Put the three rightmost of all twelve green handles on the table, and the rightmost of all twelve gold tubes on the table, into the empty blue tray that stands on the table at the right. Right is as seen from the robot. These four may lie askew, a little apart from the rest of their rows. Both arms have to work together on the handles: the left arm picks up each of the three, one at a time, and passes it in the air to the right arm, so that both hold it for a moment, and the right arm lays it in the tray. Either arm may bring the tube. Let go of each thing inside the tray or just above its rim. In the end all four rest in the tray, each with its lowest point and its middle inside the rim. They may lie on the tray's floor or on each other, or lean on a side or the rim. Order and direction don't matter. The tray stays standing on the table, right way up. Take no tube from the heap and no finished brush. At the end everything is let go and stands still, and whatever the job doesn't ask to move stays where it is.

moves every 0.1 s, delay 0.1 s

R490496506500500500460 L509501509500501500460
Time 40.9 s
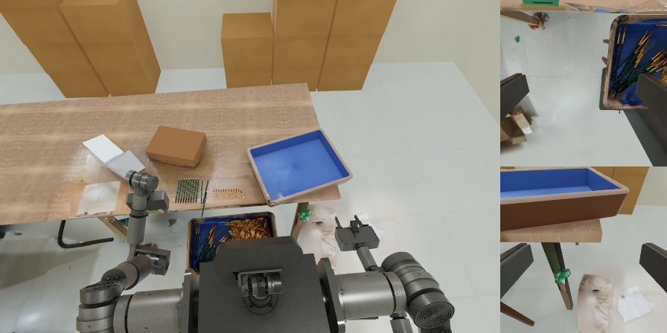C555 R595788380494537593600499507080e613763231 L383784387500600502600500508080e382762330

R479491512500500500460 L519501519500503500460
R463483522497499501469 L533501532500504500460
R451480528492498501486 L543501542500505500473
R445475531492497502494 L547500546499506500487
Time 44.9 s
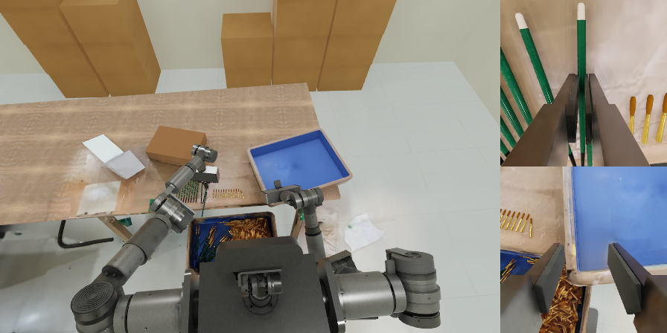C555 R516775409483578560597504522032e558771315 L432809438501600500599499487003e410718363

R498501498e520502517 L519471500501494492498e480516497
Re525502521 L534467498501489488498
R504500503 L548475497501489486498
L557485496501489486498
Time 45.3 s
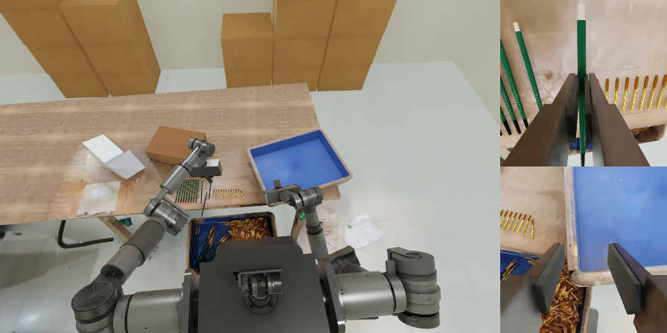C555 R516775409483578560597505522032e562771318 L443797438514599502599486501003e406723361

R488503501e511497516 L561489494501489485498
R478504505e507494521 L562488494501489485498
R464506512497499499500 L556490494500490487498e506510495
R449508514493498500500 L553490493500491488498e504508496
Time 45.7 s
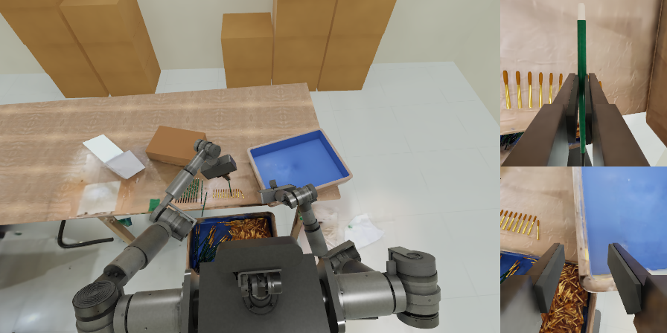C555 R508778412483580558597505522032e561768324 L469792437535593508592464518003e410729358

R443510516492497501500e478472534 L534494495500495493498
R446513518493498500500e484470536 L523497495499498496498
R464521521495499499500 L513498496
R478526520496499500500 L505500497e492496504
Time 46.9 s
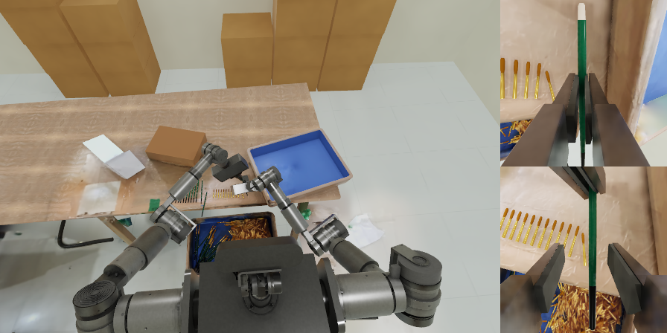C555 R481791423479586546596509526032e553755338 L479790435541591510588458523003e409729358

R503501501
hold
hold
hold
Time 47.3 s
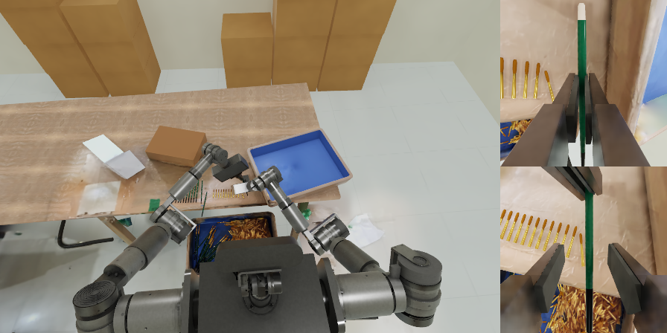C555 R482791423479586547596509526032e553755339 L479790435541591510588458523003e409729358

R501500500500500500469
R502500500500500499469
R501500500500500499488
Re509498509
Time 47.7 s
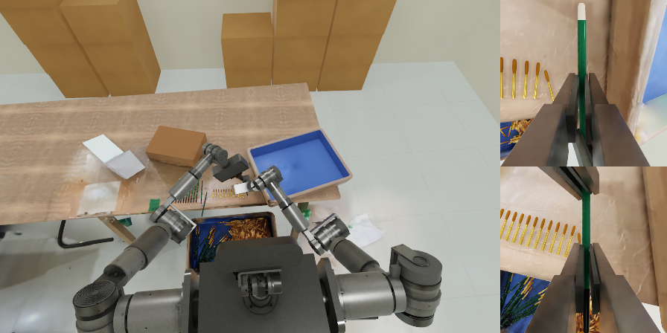C555 R483791423480586546596509525003e554755339 L479790435541591510588458523003e409729358

Re510499509
R502499503
hold
hold
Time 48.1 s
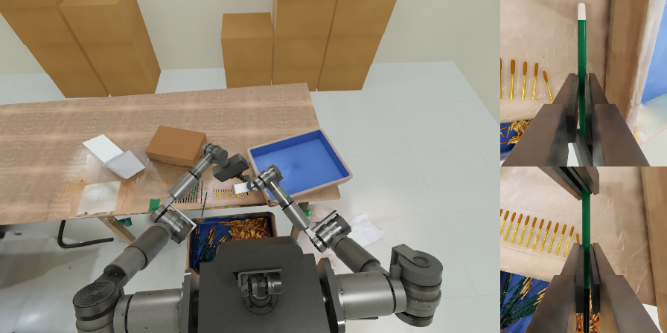C555 R483791423480586546596508526003e555755341 L480790435541590510587457523003e409729358

hold
hold
hold
L500500499500500500514
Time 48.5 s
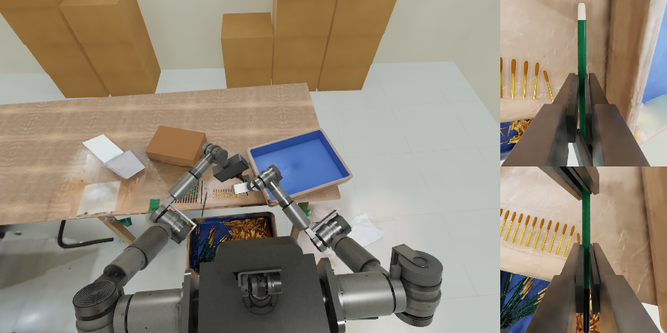C555 R483791423480586546596508525003e555755341 L480790435541591510587458523003e409729358

L500500499500500500511
L491491497500502502500
Re508499506 L482481495500503504500e482491507
R511493501e515500509 L462490491500507509500e471493506
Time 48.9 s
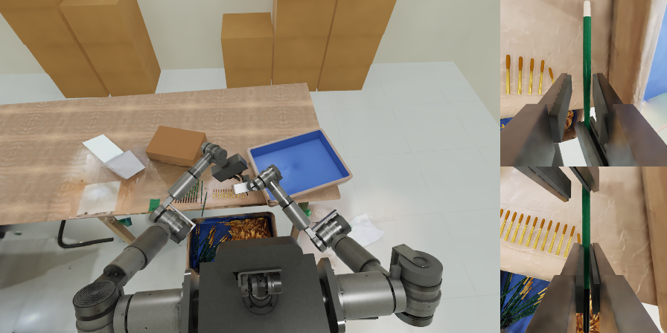C555 R482791422480586546596509525003e557755342 L477787433539592509589460521015e406728359

R524484504 L443504487500511514500
R541483510501499499498 L437512484500511515500
R556484516501498498498 L437516482500511515500
R564492522501499497498 L437519481499511515500
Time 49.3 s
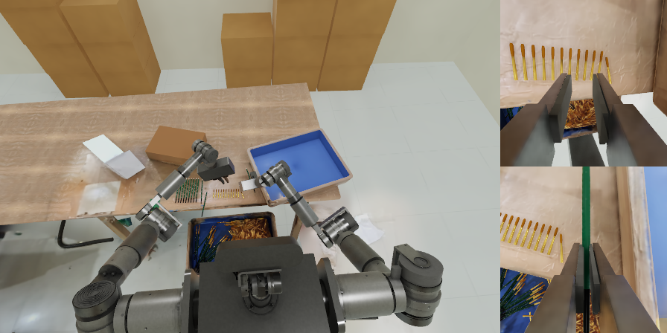C555 R498785426481586546596506528003e567755346 L453789427520598503598480506015e394728359

R563499525501499497498 L438518482499511515500
R560511525501499497498 L453522486499509512500
R560520524501500497498 L465528490499508510500
R548528517500500498498 L482525494499504506500e501517491
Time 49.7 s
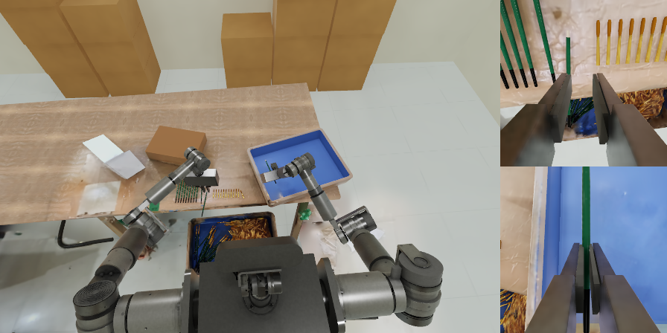C555 R522787438484586549595501530003e582757349 L433798421502600500600498491015e385731357

R535532512499499498498 L495519497e507517492
R523527506 L503512496
R514519502e506506493 L501503498
R505510500e501504495
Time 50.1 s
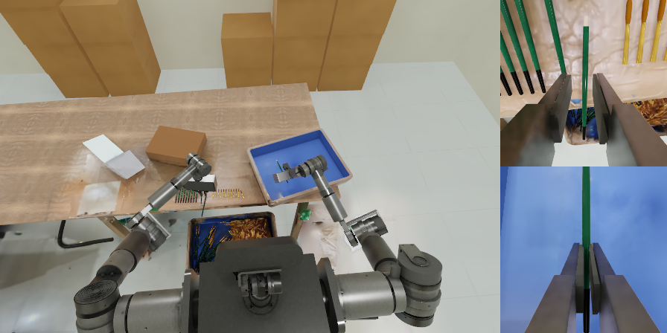C555 R533797442485586548595499532003e590760347 L430803420500600500600500491015e386735355

R500504498
hold
hold
hold
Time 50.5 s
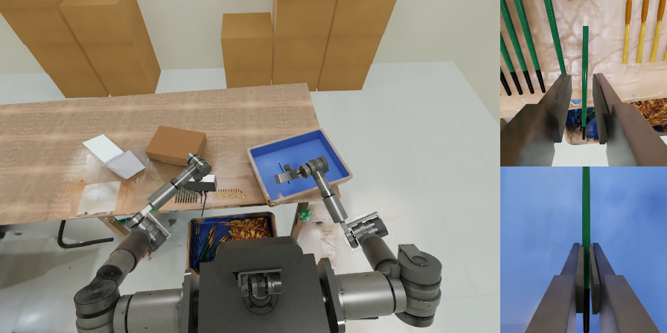C555 R534798442485586548595499531003e590761346 L430803420500600500600500491015e386735355

hold
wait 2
R500508500 L502509502500502500500
R500514500 L503518504500503500500
R500517499 L502515502
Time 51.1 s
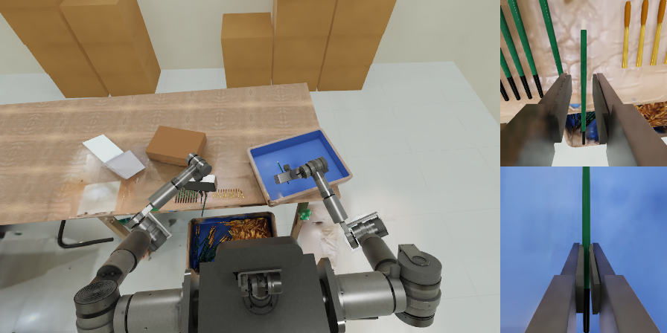C555 R533800442484586548595500531003e590761345 L431807421500600500599500489015e387735355

R500518499 L501510500
R500516499 L500507499
R500513499 L500506499e504507496
R500509499 L500505500e505507496
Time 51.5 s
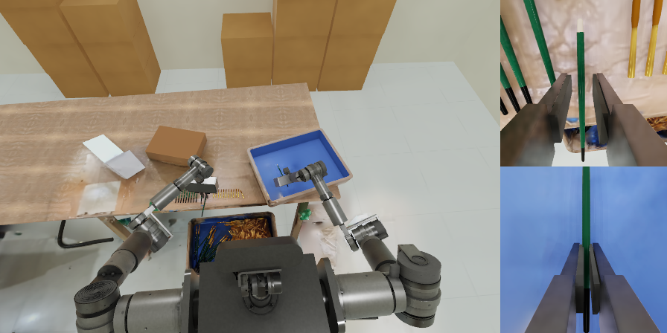C555 R533807442484586548595500531003e590763343 L431810422500600500599500488015e388737354

R500507499 L502505499
R500504499 L501502499
hold
hold
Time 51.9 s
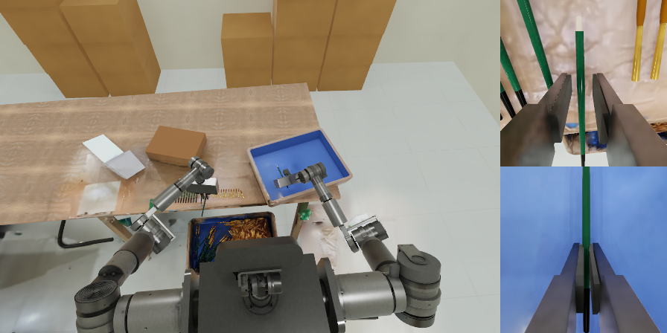C555 R533808442484587548595500531003e590763343 L431811421500600500599500488015e389738354

hold
R500500500500500500528 L500501500500500500486
R500500500500500500528 L500501500500500500486
R500500500500500500513
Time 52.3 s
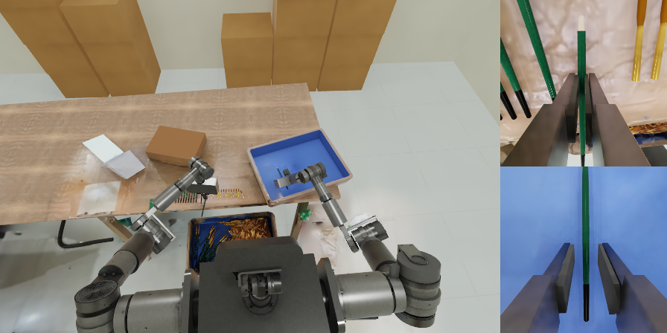C555 R533808442484587548595500531031e590763343 L431811421500600500599500488003e389738354

hold
L501488500500499499500
L502476501500498498498
R499486500 L519468507501494492498
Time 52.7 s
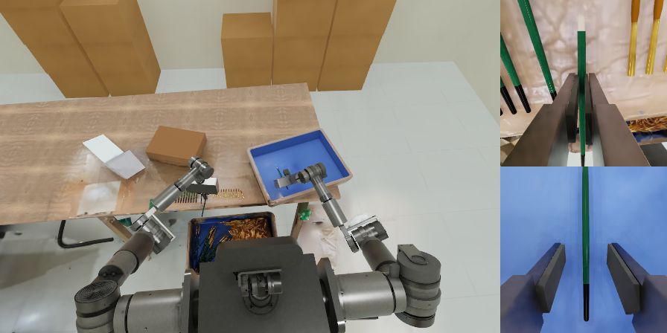C555 R533808442484587548595500531031e590763343 L432808420501600499599499489003e390737354

R498472499 L536465512502490488498
R488453496501501502500 L550473515501489486498
R478441492500502503500 L558482517501489486498
R462447486501501503500 L560485516501488486498
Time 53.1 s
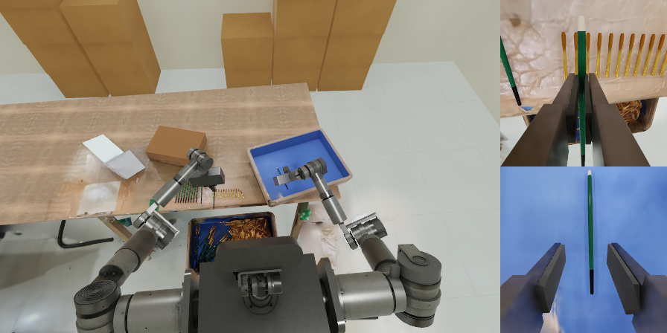C555 R530793438484587546596502529031e586760346 L450797427520598503598480505003e395734356

R450458480501501503500 L561485515501489486498
R441476473 L556486514501490487498
R437488471500501502500e454497491 L551487513500491488498
R435494470499501503500e454497488 L536492509500494492498
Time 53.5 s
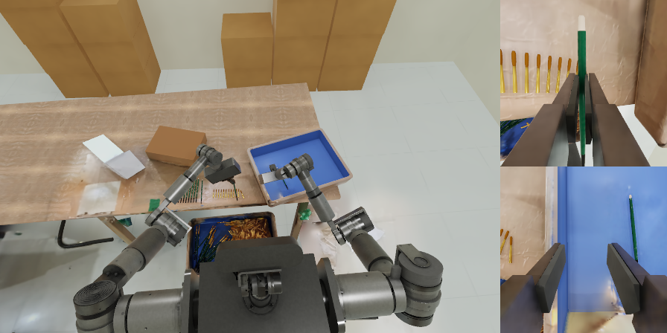C555 R508781429483586548596504526031e573756347 L473792433537592509590462520003e406732357

R433496468499500504500 L524494506500497496498
R446512483 L512497502e498491505
R456526496500500502500 L504497501e492493505
R476527503 L496500502
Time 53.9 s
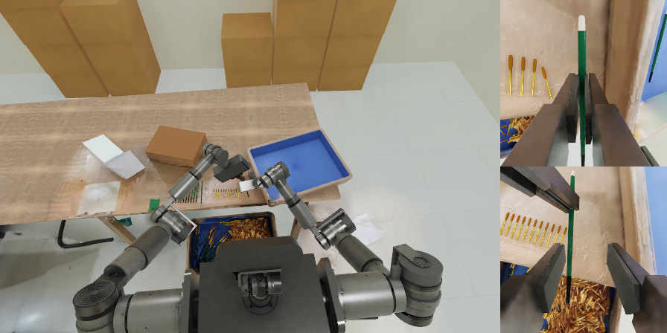C555 R486786422480586548596508525031e559755343 L480790434541591510588458523003e409729358

R489520505e500496505
R497510504e504496507
R502502504 Le495498502
Le494498502
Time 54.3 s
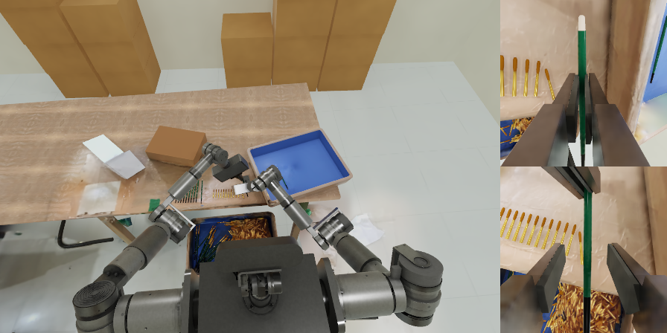C555 R483791423480586547596509526031e558755343 L480790434541591510588458523003e408728359

hold
hold
hold
hold
R500500500500500500470
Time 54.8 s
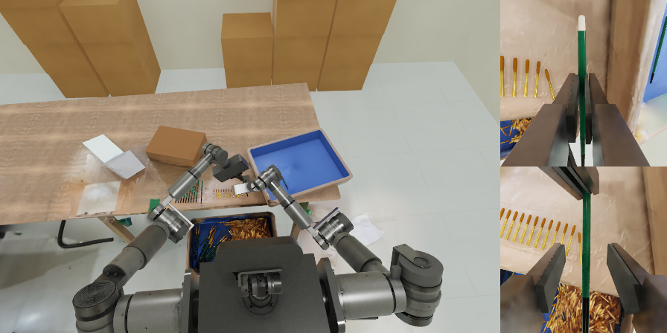C555 R483791423480586547596509526031e558755343 L479790435540591510588458523003e407728359

R500500500500500500470
R499499500500500500489
hold
Re504497505
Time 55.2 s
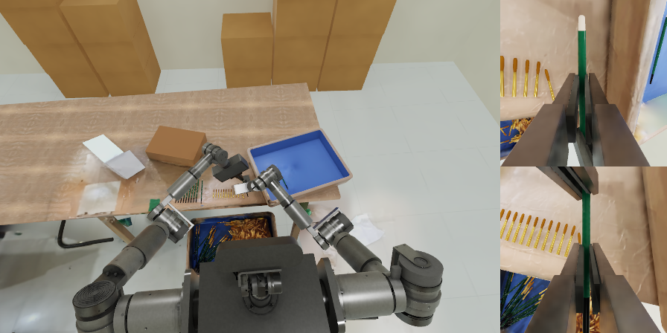C555 R483791423480586547596509525003e558754343 L479790435541591510588458523003e407728359

Re504498505
hold
hold
hold
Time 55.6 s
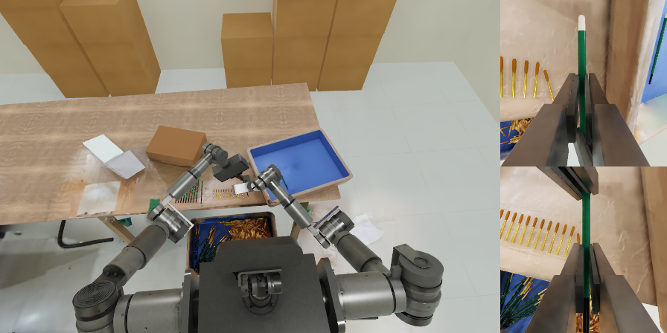C555 R483791423480586547596509525003e559754344 L480790435541591510588458523003e407728359

hold
L500500500500500500514
L500499500500500500511
L490490499500501502500
L481481498500502504500
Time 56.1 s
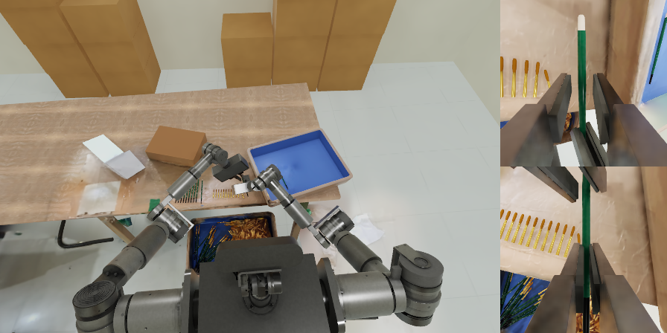C555 R483791423480586547596509526003e560754345 L478789434540591509589459522015e405726360

R510493501 L459490502500504508500e478485508
R520486501e516499509 L441504505499506512500e476482509
R538484509500500499498e528501512 L429512507498507515500
R552484516501499497498 L432514506498507515500
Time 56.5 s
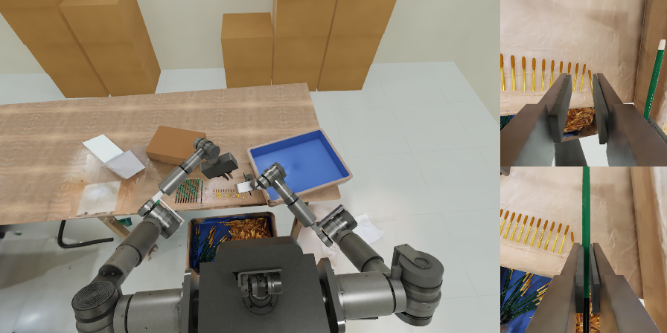C555 R490787423480587546596508526003e566754347 L457789435526597505596474514015e398722362

R559490522501499497498 L433514506499506515500
R560496524501499498498 L434515505499507515500
R561501524501500498498 L448521504498506512500
R562503525501500497498e533505500 L461526503498504511500
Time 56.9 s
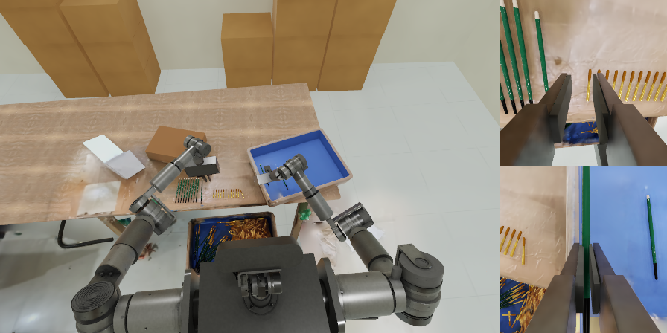C555 R514784433482586547596504529003e580755350 L430796436505600500600495505015e395718363

R557513523501499497498e529507495 L481522501499502506500e509507498
R553523520 L495518500e507511496
R543529514500500498498 L502510499
R533530511 L501505498
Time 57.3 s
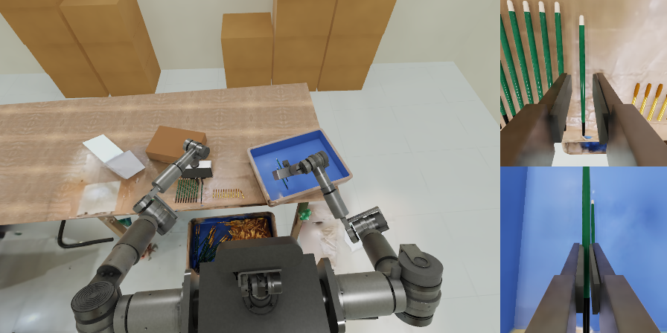C555 R536790442484586549595500530003e592758349 L425803437499600500600501503015e397719363

R520523506
R513517503
R506509501
R502503499
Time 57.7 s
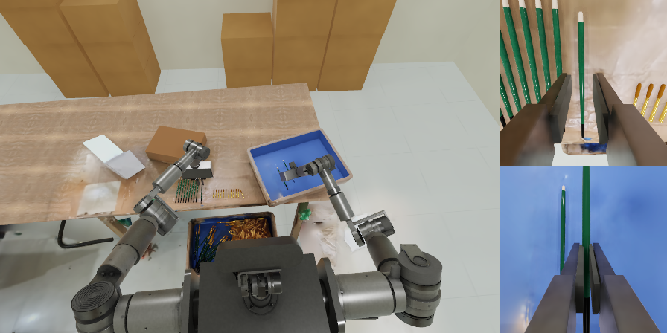C555 R541797444484586548595500531003e596760347 L425803437500600500600500503015e397719363

hold
hold
R500508500 L500509500
R500515500 L499518500
R500518499 L499516498
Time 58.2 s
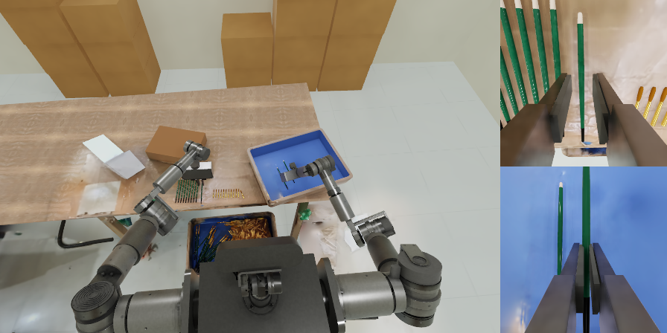C555 R540800444484586548595500530003e596761346 L425807437500600500600500502015e398720363

R500518499 L500510498
R501516499 L500507500
R501513498 L500506500
R500509499 L500505500
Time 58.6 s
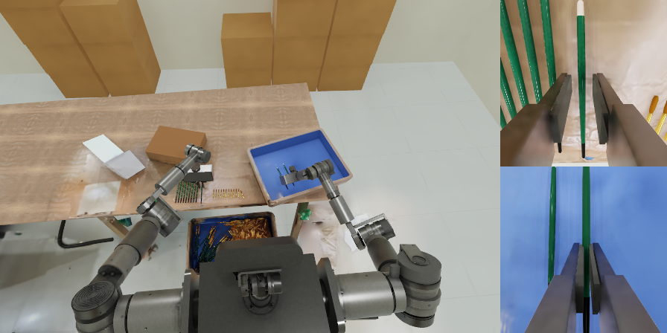C555 R541806444484586548595501530003e597762344 L425810437500600500600500502015e400720363

R500507499 L500504500
R500504500
R500502500
hold
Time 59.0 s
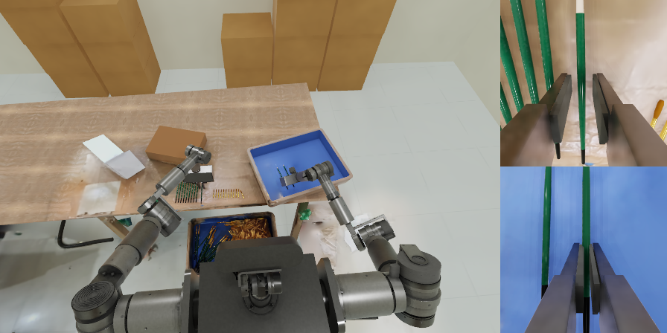C555 R541808444484586548595500530003e597763344 L425811437500600500600500502015e400720363

hold
hold
R500500500500500499528 L500500500500500500486
R500500499500500499528 L500500500500500500486
R499499500500500500513
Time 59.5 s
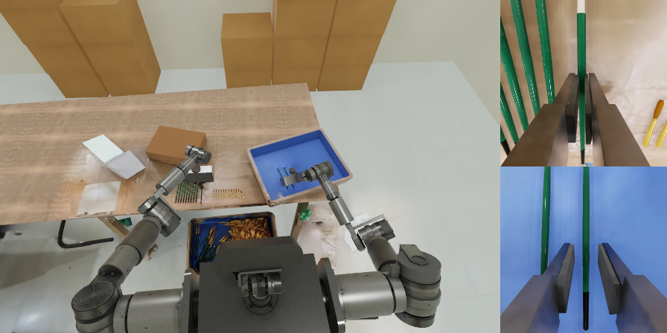C555 R541809444485586548595500530031e597763344 L425811437500600500600500502003e400720363

hold
R500488499 L501487500500499499500
R499475499 L502474500501499497498
R490456497500500501500 L522469500502496492498
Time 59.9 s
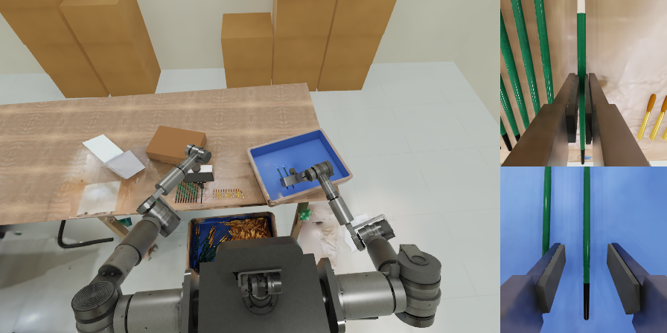C555 R541805443486587547595499531031e595761345 L426806437502600500600498503003e399721362

R482445493500501502500 L541468499502494488498
R466448489501501503500 L555476498502494487498
R455457483 L561484498502493487498
R446473477500500502500 L566488496501494486498
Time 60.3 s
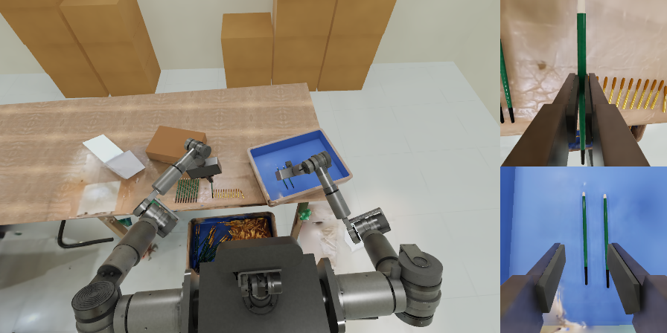C555 R529785437484587547596503529031e588757349 L447796437519598505597480513003e397723361

R441485475500501503500e455499494 L566488496501494486498
R439493472e453501489 L561488496502494487498
R438496470499500503500 L556489495502494488498
R439498471 L540493496500496492498
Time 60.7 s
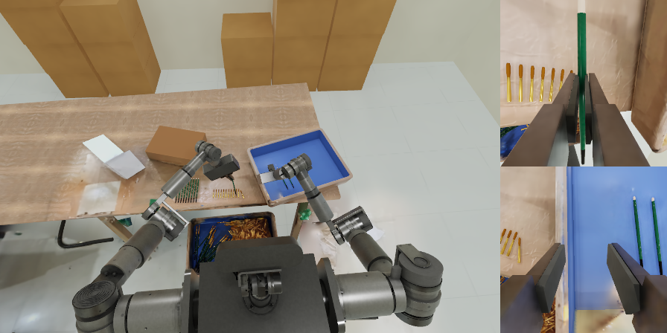C555 R506780427482586547596506527031e572756347 L472791436537592510590461522003e404727360

R439500472500500502500 L526496497500499496498
R449514486500501502500 L513497499
R461527500 L504499499e495494503
R480525505 Le492493504
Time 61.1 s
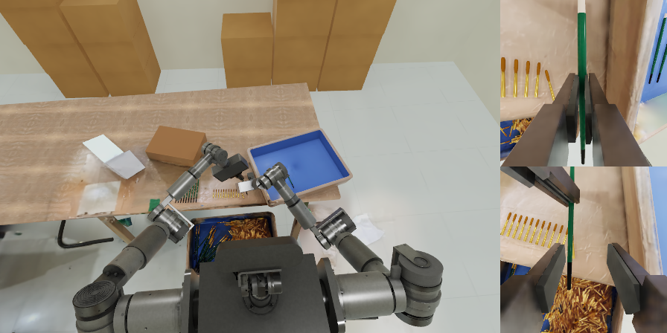C555 R485786422480586548596508525031e560755344 L480790434542590510588457523003e407728359

R492518506e501497505 L497501501
R498509503e504497506
R502502503
hold
